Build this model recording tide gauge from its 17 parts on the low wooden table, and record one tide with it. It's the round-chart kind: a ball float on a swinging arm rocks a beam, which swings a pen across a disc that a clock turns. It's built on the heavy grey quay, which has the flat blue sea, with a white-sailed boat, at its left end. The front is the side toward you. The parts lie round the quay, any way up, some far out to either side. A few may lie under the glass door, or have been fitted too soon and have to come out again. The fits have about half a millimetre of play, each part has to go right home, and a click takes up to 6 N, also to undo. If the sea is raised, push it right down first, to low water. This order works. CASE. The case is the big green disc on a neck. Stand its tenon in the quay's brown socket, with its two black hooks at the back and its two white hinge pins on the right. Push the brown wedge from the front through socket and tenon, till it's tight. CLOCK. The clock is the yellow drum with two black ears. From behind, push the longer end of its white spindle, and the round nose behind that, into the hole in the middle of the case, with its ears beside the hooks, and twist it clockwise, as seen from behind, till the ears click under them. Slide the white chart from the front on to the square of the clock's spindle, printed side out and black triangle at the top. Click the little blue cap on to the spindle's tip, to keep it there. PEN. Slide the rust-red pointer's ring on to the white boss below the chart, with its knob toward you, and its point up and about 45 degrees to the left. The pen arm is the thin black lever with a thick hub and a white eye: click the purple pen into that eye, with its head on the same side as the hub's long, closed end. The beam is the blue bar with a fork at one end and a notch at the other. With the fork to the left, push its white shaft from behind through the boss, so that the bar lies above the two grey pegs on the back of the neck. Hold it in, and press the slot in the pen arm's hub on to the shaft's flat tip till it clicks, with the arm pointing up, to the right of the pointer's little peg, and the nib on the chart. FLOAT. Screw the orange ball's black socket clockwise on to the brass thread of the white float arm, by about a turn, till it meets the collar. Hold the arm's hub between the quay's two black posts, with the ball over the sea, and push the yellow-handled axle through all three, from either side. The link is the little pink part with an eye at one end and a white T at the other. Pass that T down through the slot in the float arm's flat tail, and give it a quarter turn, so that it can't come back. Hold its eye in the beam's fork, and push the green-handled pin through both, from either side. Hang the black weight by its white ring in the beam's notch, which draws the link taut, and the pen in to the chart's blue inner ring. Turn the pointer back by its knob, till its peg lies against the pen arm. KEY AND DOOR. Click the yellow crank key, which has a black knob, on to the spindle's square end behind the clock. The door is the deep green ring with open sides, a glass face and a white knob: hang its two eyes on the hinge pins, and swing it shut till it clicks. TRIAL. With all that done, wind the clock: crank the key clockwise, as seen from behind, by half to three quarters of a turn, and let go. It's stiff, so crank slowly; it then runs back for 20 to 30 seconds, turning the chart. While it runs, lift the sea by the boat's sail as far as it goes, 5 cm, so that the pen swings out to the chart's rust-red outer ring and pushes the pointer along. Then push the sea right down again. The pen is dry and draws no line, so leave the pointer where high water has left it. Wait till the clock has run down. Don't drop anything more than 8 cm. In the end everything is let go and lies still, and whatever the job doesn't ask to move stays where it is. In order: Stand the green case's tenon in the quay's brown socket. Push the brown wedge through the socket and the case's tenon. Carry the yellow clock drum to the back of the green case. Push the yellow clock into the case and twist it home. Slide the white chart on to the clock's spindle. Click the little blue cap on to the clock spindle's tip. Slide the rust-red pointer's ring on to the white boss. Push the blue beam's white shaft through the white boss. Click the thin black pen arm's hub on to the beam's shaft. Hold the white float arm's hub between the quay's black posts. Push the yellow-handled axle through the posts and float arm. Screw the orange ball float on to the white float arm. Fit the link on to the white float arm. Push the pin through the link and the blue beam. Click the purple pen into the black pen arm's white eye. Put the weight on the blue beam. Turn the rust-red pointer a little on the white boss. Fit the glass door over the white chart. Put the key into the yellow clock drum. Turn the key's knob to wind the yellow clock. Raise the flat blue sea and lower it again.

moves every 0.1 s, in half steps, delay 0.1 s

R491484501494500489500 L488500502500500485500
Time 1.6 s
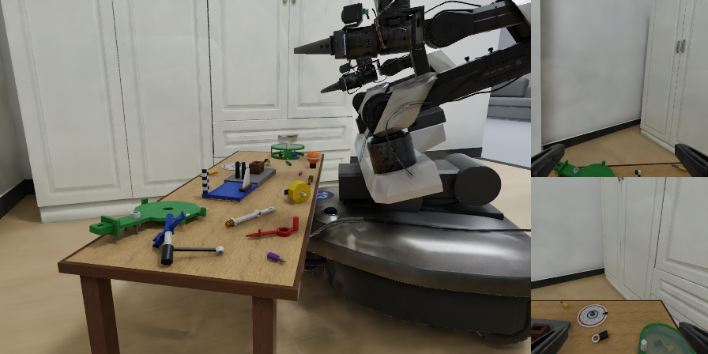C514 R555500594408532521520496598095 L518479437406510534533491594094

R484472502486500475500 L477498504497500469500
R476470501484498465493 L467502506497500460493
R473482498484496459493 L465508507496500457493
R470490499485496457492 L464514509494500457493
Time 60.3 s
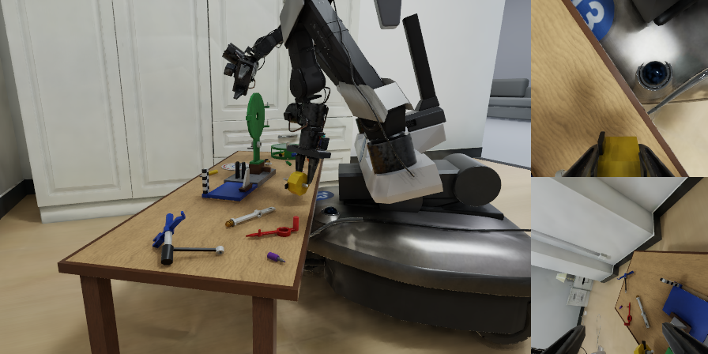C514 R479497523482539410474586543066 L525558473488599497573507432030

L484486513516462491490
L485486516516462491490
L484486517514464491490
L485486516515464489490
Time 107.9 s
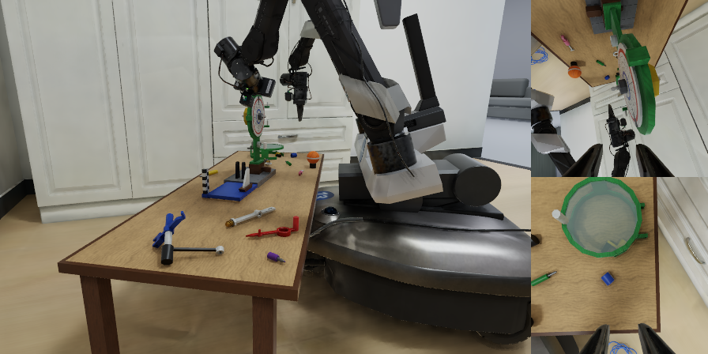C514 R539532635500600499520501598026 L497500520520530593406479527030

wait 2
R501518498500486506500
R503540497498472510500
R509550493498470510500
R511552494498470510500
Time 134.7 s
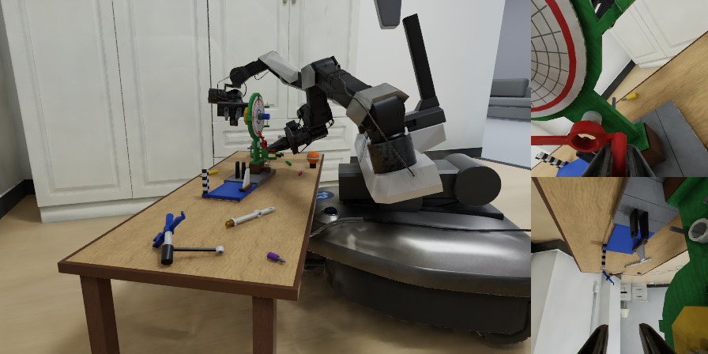C514 R473523535500533405600501501028 L502548540408538496523564574012

R513532512497510460500
R513530512496508462500
R513528512494508461500
R510532513495510459500
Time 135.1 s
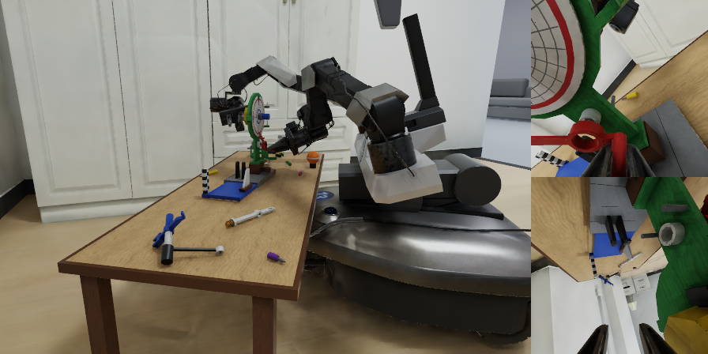C514 R475527536503529404596474495028 L502549540408538496523564574012

R510530513495510459500
R512528513495508459500
R514528512495508459500
R510530513495508459500
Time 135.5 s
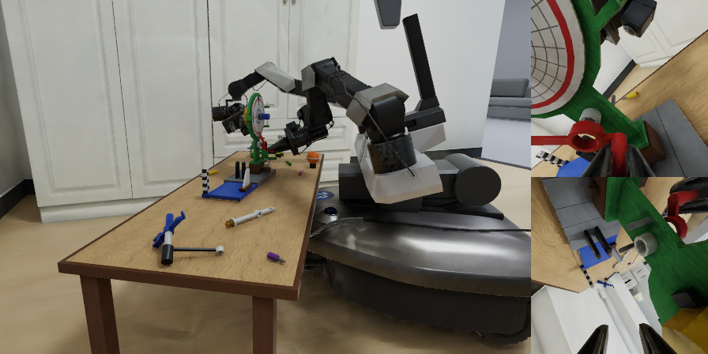C514 R477531539504524403585449491028 L502549540407538496523564573012

R510528513495508459500
R511530511495508459500
R513530510495508459500
R513524505495506459500
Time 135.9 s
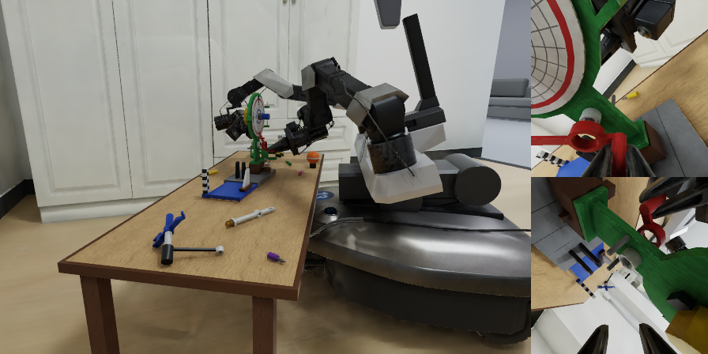C514 R479534540505519402568427489028 L502549540407538496523564573012

R514520501495506459500
R509516499497504475500
R509514499497502475500
R509510499494504467500
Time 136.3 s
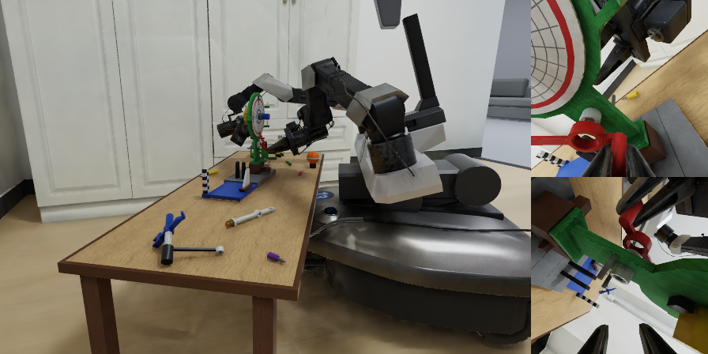C514 R482537541505515401549413490028 L502549540407538496523564573012

R506512500494502476500
R511518500496502473500
R511518500494504465500
R509516499497502475500
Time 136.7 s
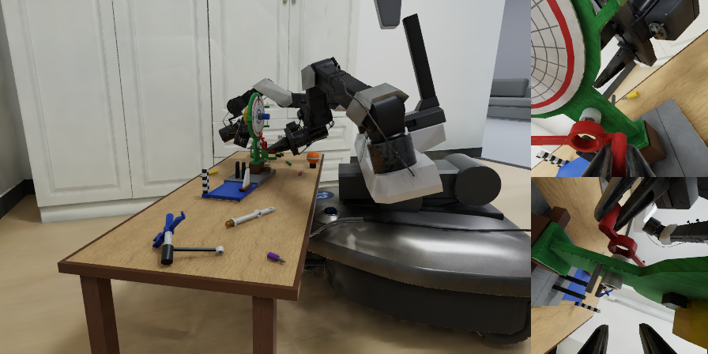C514 R483538541506510401531405493028 L502549540407538496523564573012

R504512500499500491500
R500506500
hold
hold
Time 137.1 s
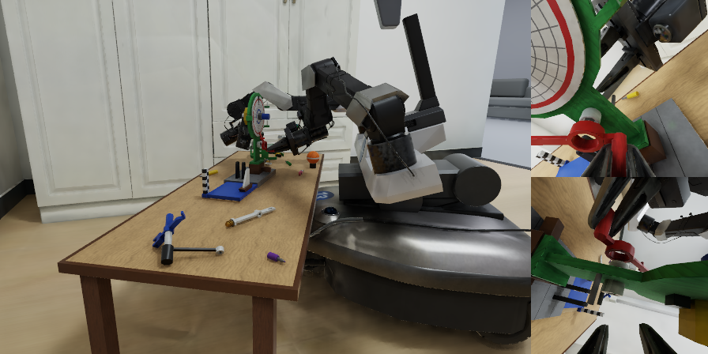C514 R484539541506508401524403493028 L502549540407538496523564573012

hold
hold
hold
hold
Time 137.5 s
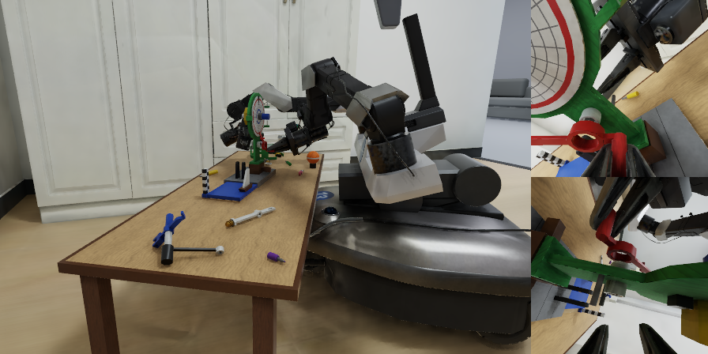C514 R484539541506508401524403493028 L502549540407538496523564573012

hold
hold
L495496502501500498490
L490494504
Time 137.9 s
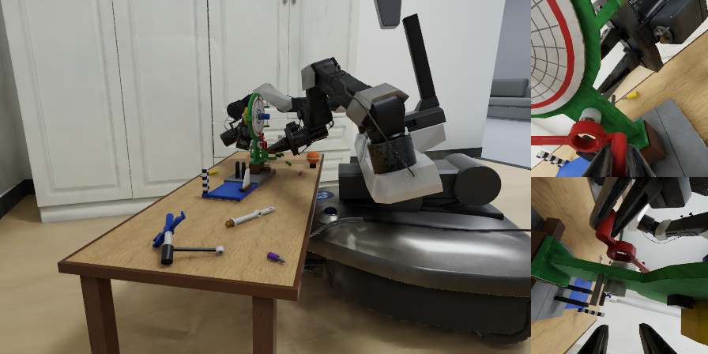C514 R484539541506508401524403493028 L502549540408538496523564573012

L489492506501498496490
L490496503
L492496503
L495496502
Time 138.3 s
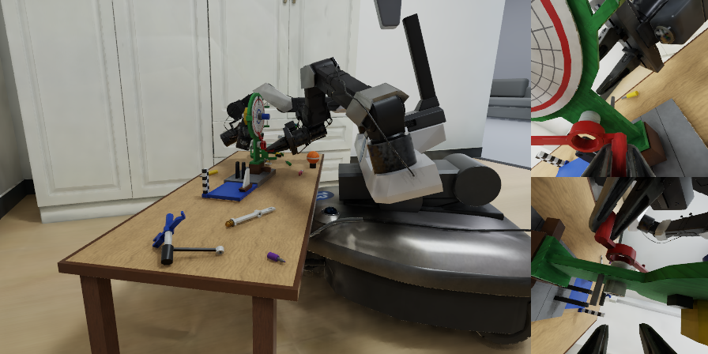C514 R484539541506508401524403493028 L501549540408539495523564573012

L497498501
hold
hold
hold
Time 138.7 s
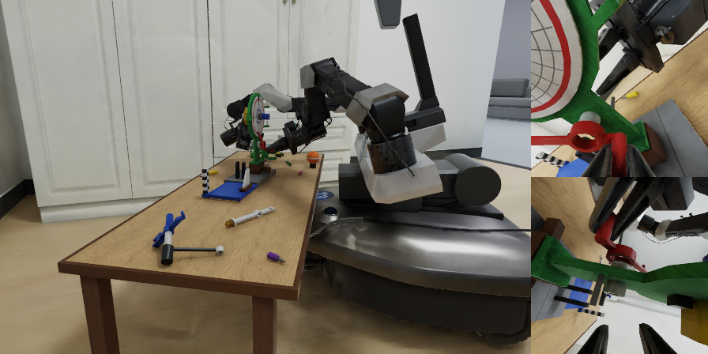C514 R484539541506508401524403493028 L501548540408539495524564573012

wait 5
L495500502
L490500503
L491502501
L496502500
hold
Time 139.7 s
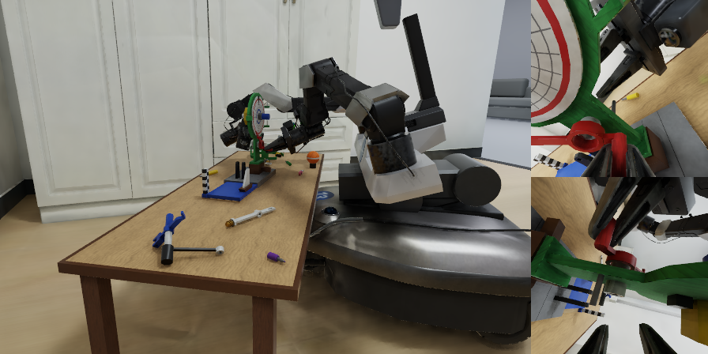C514 R484539541506508401524403493028 L500548541408540495524563574012

L498504499
L498502499
L498500499
L497500501
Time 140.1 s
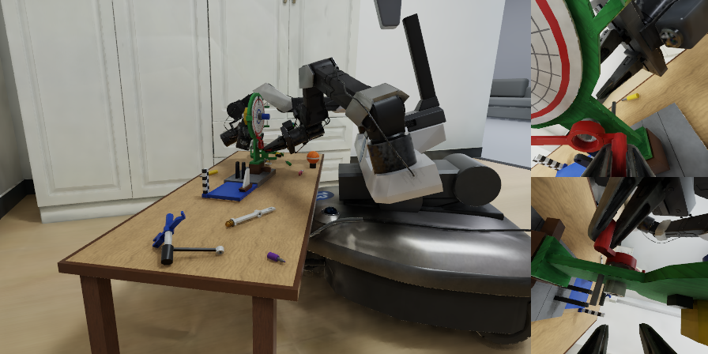C514 R484539541506508401524403493028 L499548541408540495524563574012

hold
hold
L497502501
L497502501
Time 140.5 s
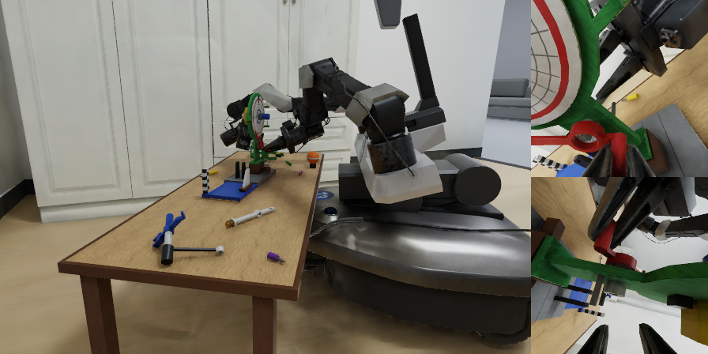C514 R484539541506508401524403493028 L499548541408540495524564573012

L496502500
hold
L496500499
L498500499
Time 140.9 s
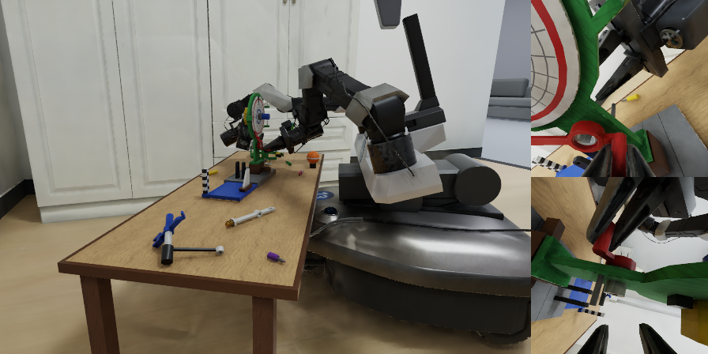C514 R484539541506508401524403493028 L499548541408539495523563574012

L497500501
hold
hold
hold
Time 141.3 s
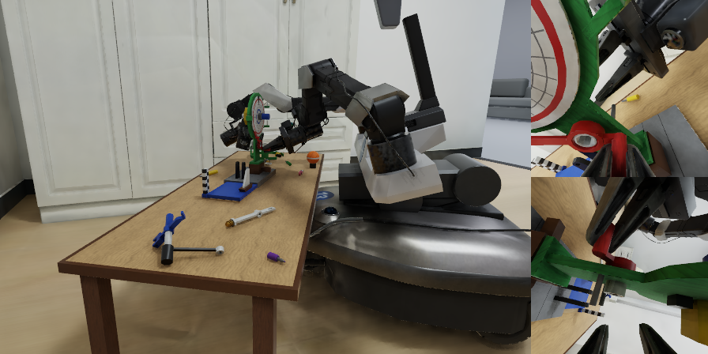C514 R484539541506508401524403493028 L498548541408540495523563574012

hold
L497500501
L494500500
L491502501
L492502503
L493502501
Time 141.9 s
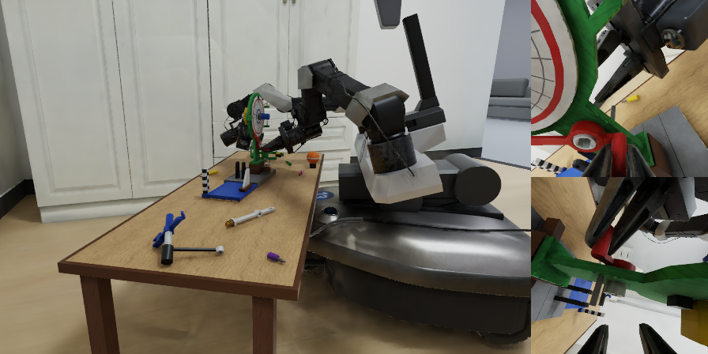C514 R484539541506508401524403493028 L498548541408539495524564573012

L493500501
L493500501
L495502502
L495502502
L495502502
L495500502
L493500501
L493500501
L496502500
L496502500
L496502500
L496502500
L498502499500500500490
L503500499
L503500499499500502514
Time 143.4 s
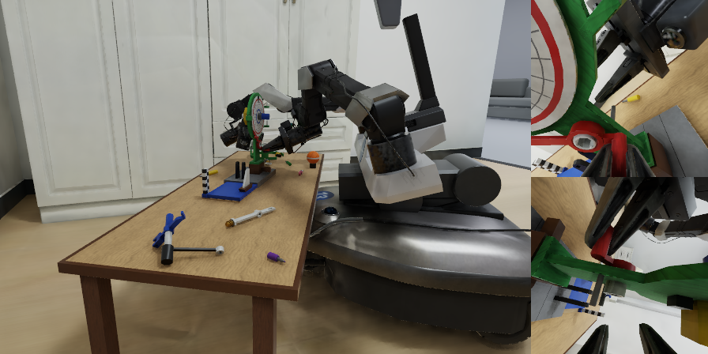C514 R484539541506508401524403493028 L498548541408539495523564573012

L503500499499500502509
L503500497500498500506
L502498494
L501496496
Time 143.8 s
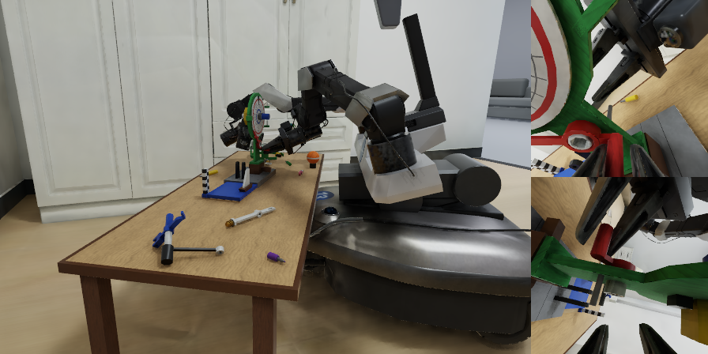C514 R484539541506508401524403493028 L498549542408540496524564573020

L503494497
L503496497
L503496499
L513490501
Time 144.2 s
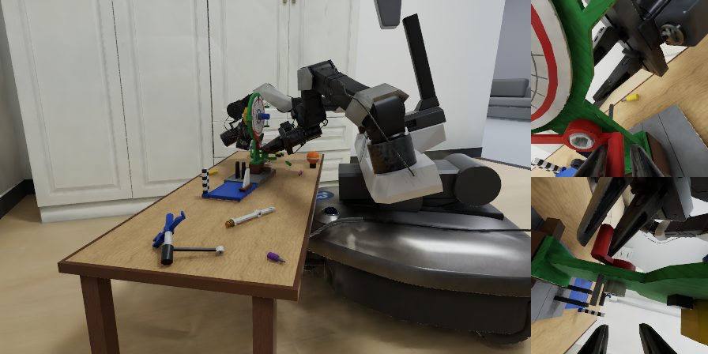C514 R484539541506508401524403493028 L498549541408539495523564573020

L522484504
L529484509
L533486509
L529490503
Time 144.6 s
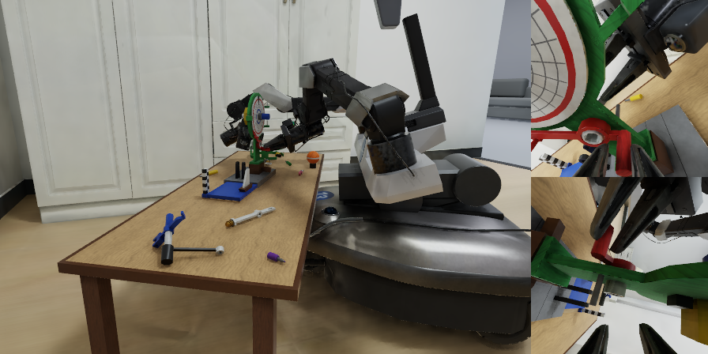C514 R484539541506508401524403493028 L500546541408538493521564573020

L526492500
L522494494497504497500
L518494492496502494500
L515494489497502492500
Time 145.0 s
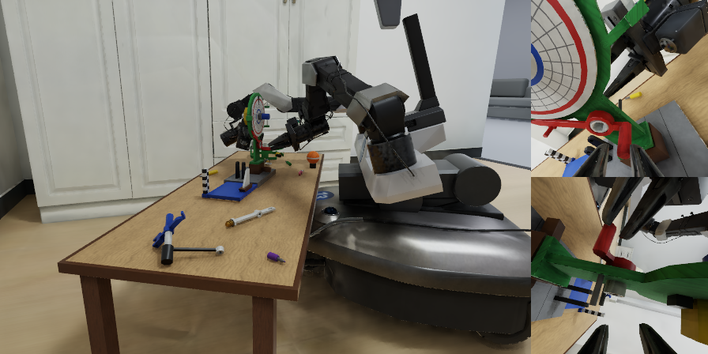C514 R484539541506508401524403493028 L504545540408540493522564573020

L512494486494502493500
L506500479495500491500
L501502475493500491500
L497502471493500491500
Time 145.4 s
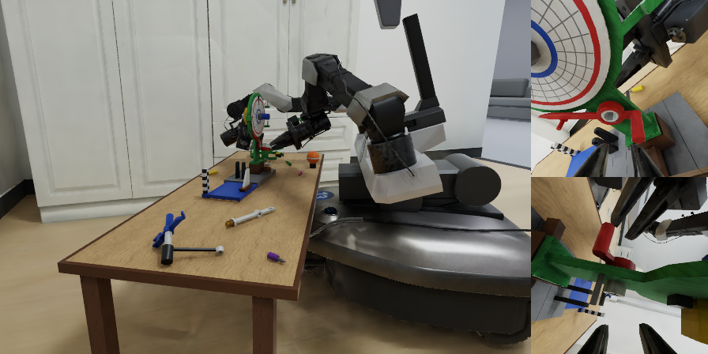C514 R484539541506508401524403493028 L505544536410543491524566571020

L493504465493498491500
L490504460493498491500
L491504462492498488500
L490500461494496489500
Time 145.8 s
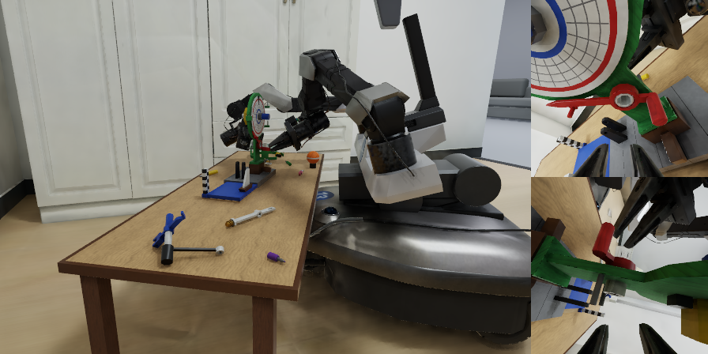C514 R484539541506508401524403493028 L504545529413547488527568568020

L490500461494496489500
L488502459494498489500
L488502459494498489500
L488500459494496489500
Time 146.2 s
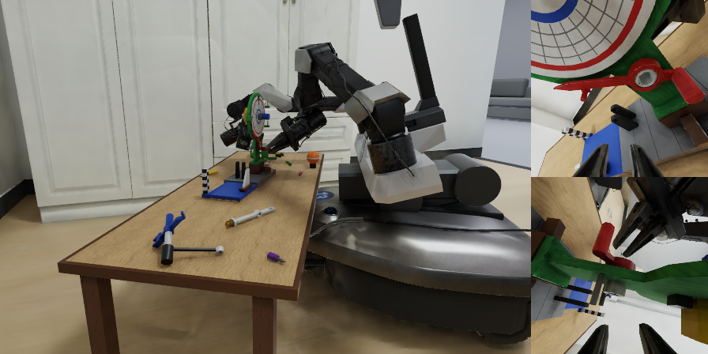C514 R484539541506508401524403493028 L501545522416552484531569566020

L488500461493496491500
L488502461493498491500
L488504461494498489500
L486502460494496489500
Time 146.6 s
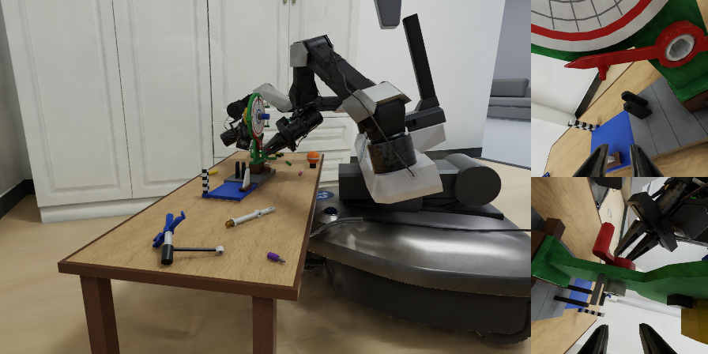C514 R484539541506508401524403493028 L499545514420556480534570563020

L486500460494496489500
L488502459494496489500
L488504459494496489500
L488504461494498489500
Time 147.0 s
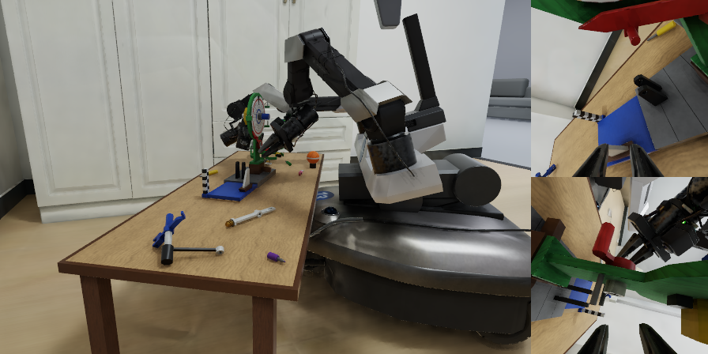C514 R484539541506508401524403493028 L496546507424560476537570561020

L487504458494496489500
L487502458494496489500
L486502460494496489500
L486502460494496489500
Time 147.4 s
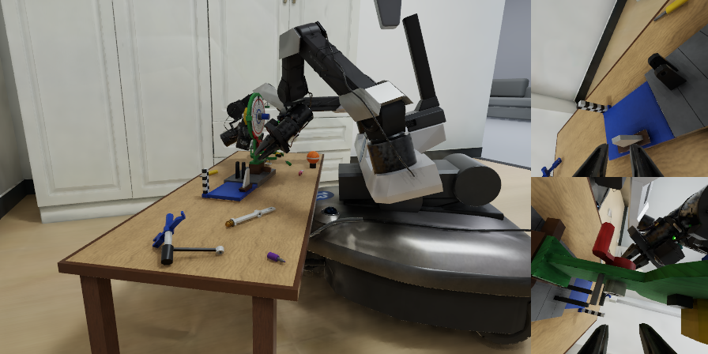C514 R484539541506508401524403493028 L493546499429564471540571558020

L486502460494496489500
L488504459494496489500
L488504459494496489500
L488504459494496489500
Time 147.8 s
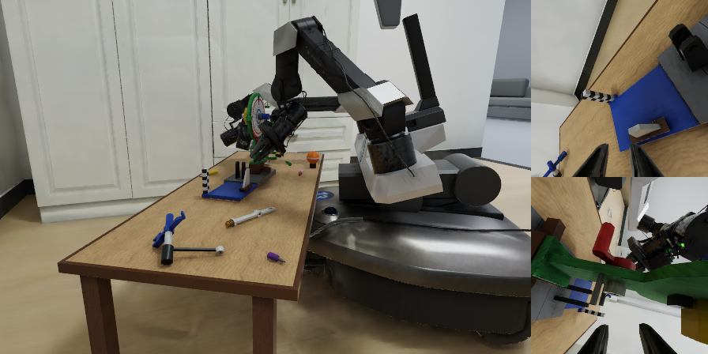C514 R484539541506508401524403493028 L491547492434567467544571556020

L486504460495496491500
L493502475498498495500
L494502478499498493500
L496504479497498492500
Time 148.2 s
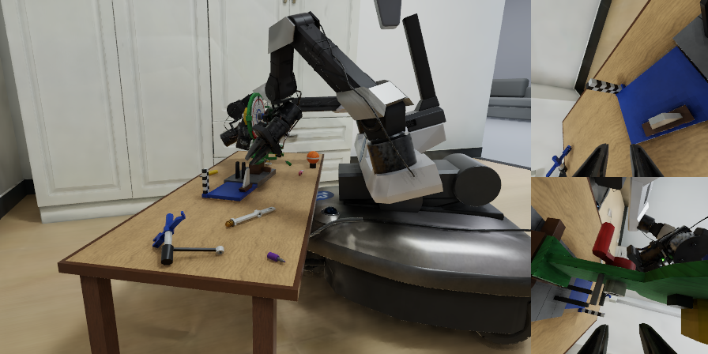C514 R484539541506508401524403493028 L488547485437569464546571554020

L493504474497498492500
L498504484498500495500
L499502487498498495500
L498504488
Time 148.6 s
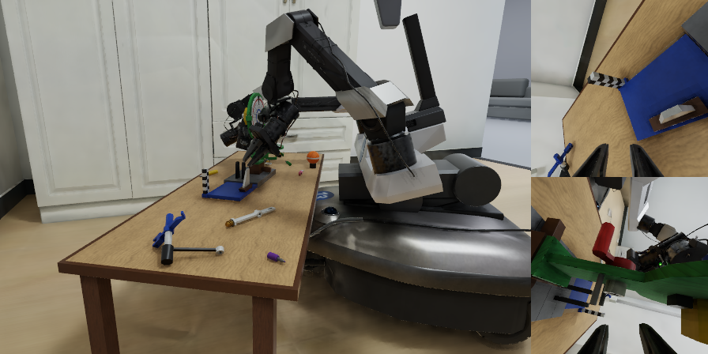C514 R484539541506508401524403493028 L487547482439570462547570553020

L498504484498498495500
L498504484498498495500
L498504484496500494500
L500504489
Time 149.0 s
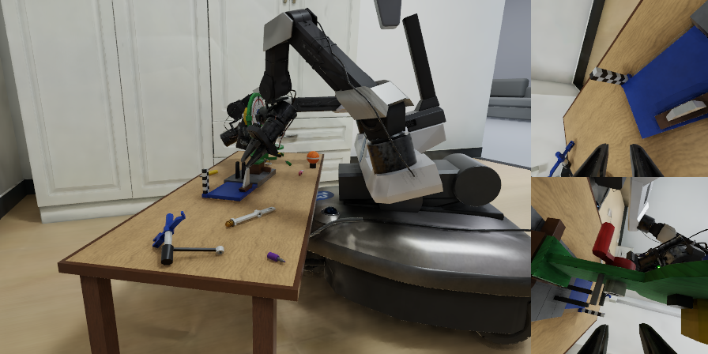C514 R484539541506508401524403493028 L486547479441570460548570552020

L502504494
L504504500
L504504500
L504504500
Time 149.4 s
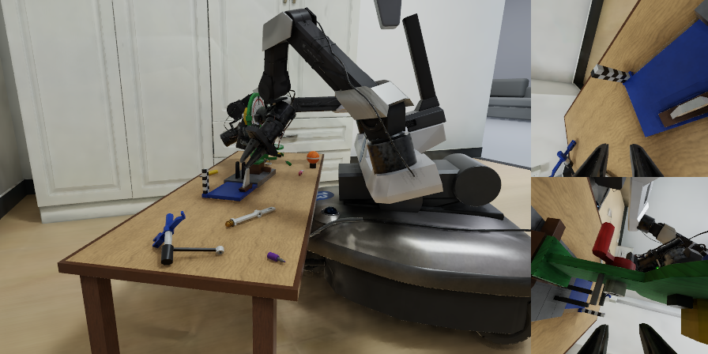C514 R484539541506508401524403493028 L485547478441570459549571552020

L504504500
L504502500
hold
hold
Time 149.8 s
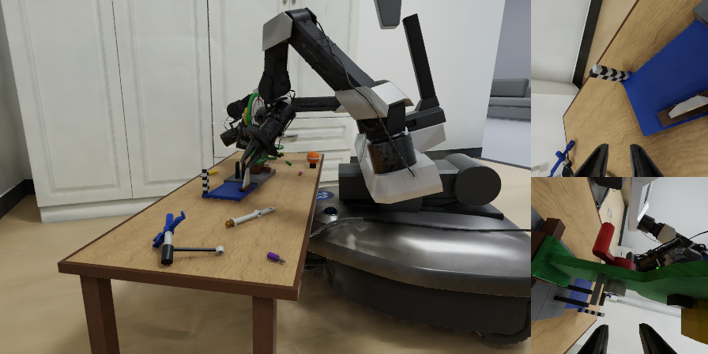C514 R484539541506508401524403493028 L486547478442571460549570552020

L497502486498498495500
L490504470495498491500
L483502461495496491500
L481500460496494494500
L481498462496496494500
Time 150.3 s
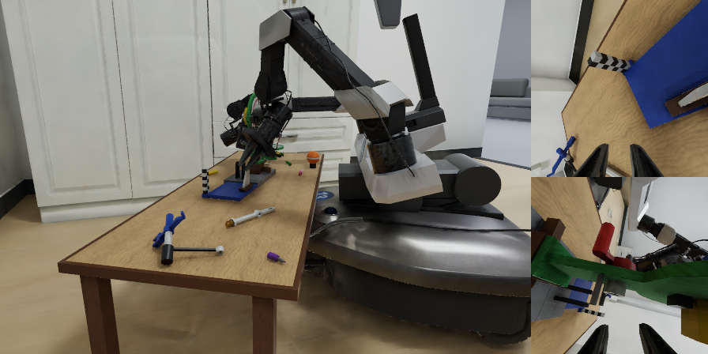C514 R484539541506508401524403493028 L484548473447573457553569550020

L481500462494496493500
L481500462494494493500
L481500460494494493500
L481500460495496491500
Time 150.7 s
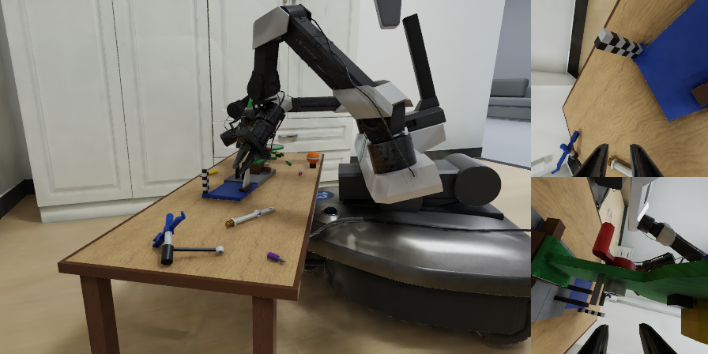C514 R484539541506508401524403493028 L481549466451573453556568548020

L481500460495496491500
R493482506513498512500 L482500458494496493500
R487466512526498521500 L482500458492496493500
R479444515529498529500 L481502460492494493500
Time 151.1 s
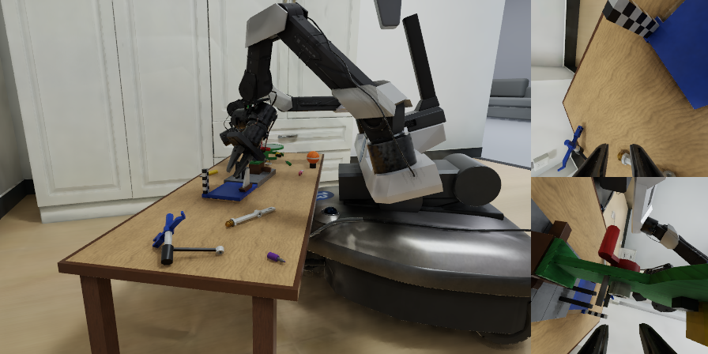C514 R483541541507514401526404488028 L478549459457574449559566546020

R478422517530498533500 L481502460495494491500
R474416516528498537500 L481502460495496491500
R477428514529498535500 L480500458492496493500
R480436512529498531500 L480502460492496493500
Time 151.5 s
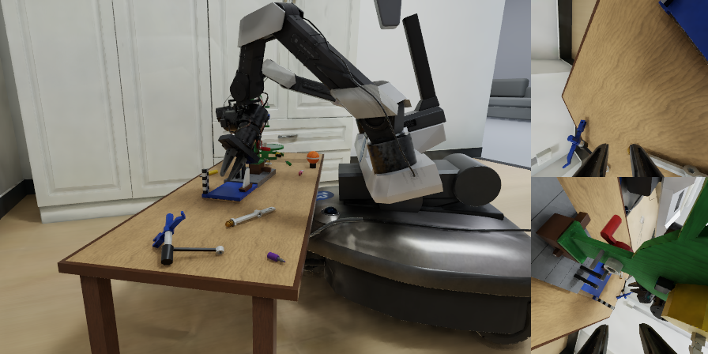C514 R479532545503536407544415469028 L475550452463574444563565544020

R482440508529496529500 L481504460495496491500
R483442504529496529500 L481506460495494491500
R484444502529496531500 L482504458492494493500
R486444499528496533500 L481504460492496493500
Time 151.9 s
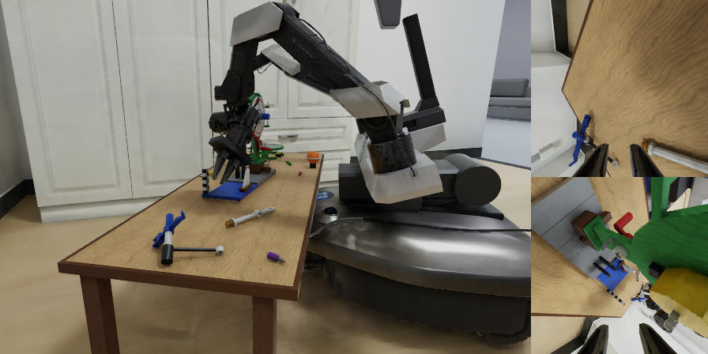C514 R476525548497555417557433453028 L472550444468574441565563543020

R489446496527496530500 L482506458493496491500
R491448490527494530500 L481506460493496491500
R493448486529494531500 L481506460493496491500
R495452481527494528500 L481506460493496491500
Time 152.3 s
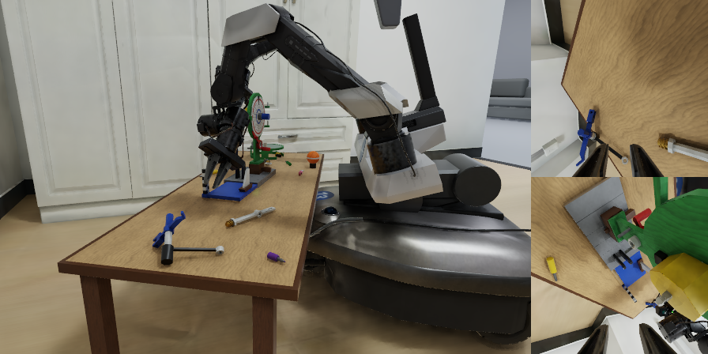C514 R473518549486570430569456442028 L468551437473573437568561541020

R498452478527494528500 L482506458495494491500
R500456472527494528500 L482506458494494493500
R502456468527494528500 L482506458492496493500
R505456461525492529500 L481506460493496491500
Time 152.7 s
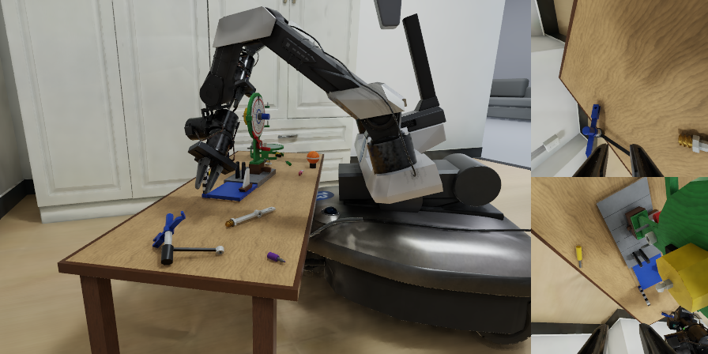C514 R472513547474581447575482436028 L465551430479571433571558540020

R508460458525492529500 L481506460493496491500
R511464455526494527500 L480506460492496493500
R512464449526492526500 L482506458492496493500
R514466443526492526500 L481506460493496491500
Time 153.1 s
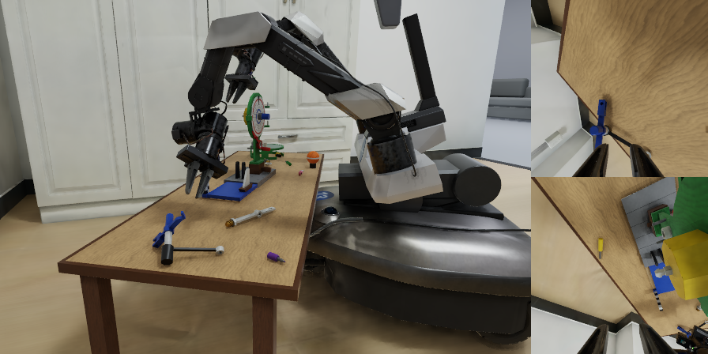C514 R471508542460584464577509436028 L461552423484570430573556539020

R516470438526492527500 L481506460493496491500
R520476433526490526500 L481506462492496493500
R522478429526490526500 L483508463492496493500
R523484425526490526500 L482508465492496493500
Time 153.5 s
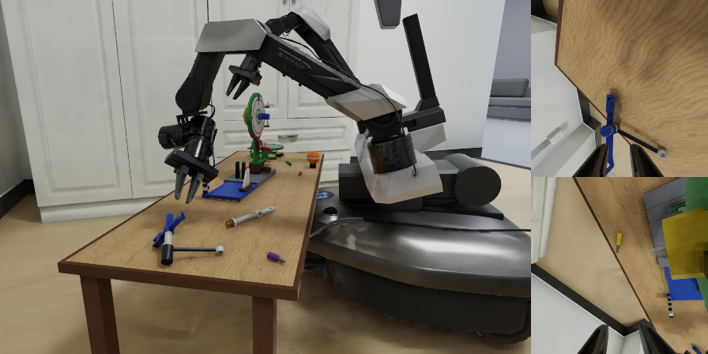C514 R472504535445581481573536442028 L457553416489567427576553538020

R527490421527490524500 L481508467492498493500
R529492417528490522500 L481508471494498493500
R529494412528490522500 L484508474496498494500
R530498409528490522500 L491506484
